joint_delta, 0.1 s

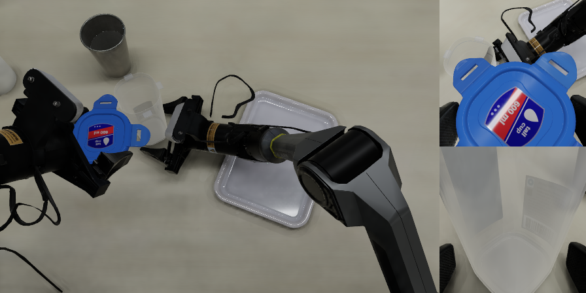R joints 36 141 -76 -49 -46 21, 363 131 21, 25 89 -38, 96 -27 0, 90. L joints -11 59 -47 -29 48 44, 251 165 261, 48 -45 -75, -68 -74 1, 88. Camera 46 -7 782, 35 1 -94, 3 -100 0

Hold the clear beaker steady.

R500499501505497500499 L500500500500500500494
